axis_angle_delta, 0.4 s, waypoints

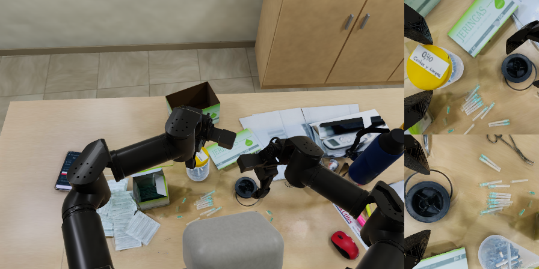R 441 -104 38, -12 36 -92, 94 34 1, 92. L 508 72 133, -2 -4 -100, -94 34 0, 78. Camera 2 36 1196, 49 2 -87, 2 -100 -1

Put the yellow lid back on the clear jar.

right position: 0.0 0.0 0.0; gripper: 9.2
left position: 0.0 0.0 -0.5; rotation: 0.90 -0.39 -0.18 2.8; gripper: 6.8
